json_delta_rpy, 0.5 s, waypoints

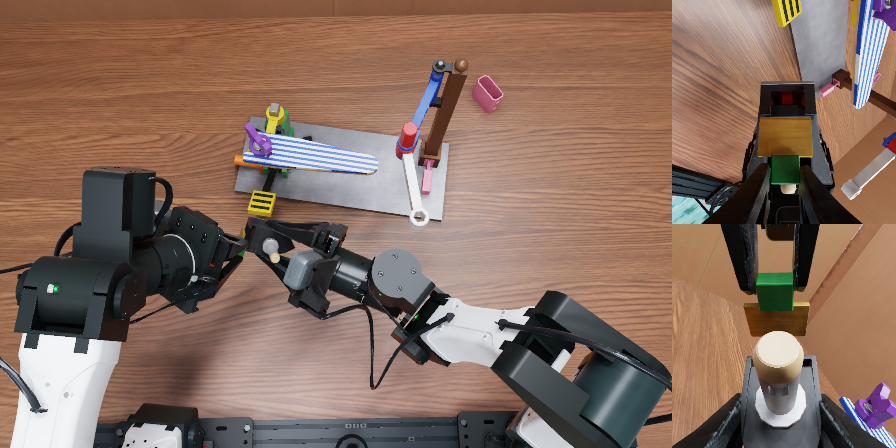R 254 111 191, 42 91 1, 75 -36 55, 40. L 224 147 250, 35 -50 -79, 74 -36 56, 15. Camera 27 32 912, 33 -1 -95, -2 -100 0

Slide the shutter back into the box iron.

{"right": {"position": {"x": 0.4, "y": -1.6, "z": -2.1}, "rotation": {"roll": -0.3, "pitch": 0.3, "yaw": -0.2}, "grip": 0.00}, "left": {"position": {"x": -1.8, "y": -13.3, "z": -3.6}, "rotation": {"roll": 1.1, "pitch": 0.5, "yaw": 1.5}, "grip": 0.00}}
